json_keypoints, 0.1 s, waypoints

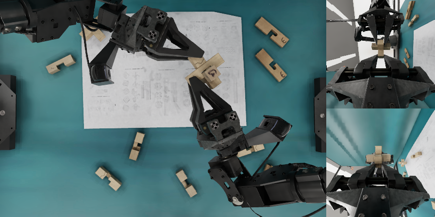R 52 -50 229, 91 40 6, 3 8 -100, 18. L 104 -45 231, -40 -92 -4, 4 3 -100, 18. Camera -4 6 698, 2 0 -100, 1 -100 0
{"right": {"points": [-57.9, -97.8, 222.1, 51.2, -51.1, 248.4, 52.3, -48.1, 210.1]}, "left": {"points": [151.8, 64.7, 235.8, 104.7, -44.8, 211.9, 103.3, -45.8, 250.2]}}

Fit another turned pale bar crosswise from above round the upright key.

{"right": {"points": [-59.0, -99.4, 216.5, 49.7, -50.8, 234.2, 50.5, -49.3, 214.3]}, "left": {"points": [152.6, 64.3, 236.2, 105.8, -45.7, 222.5, 105.2, -46.2, 242.5]}}
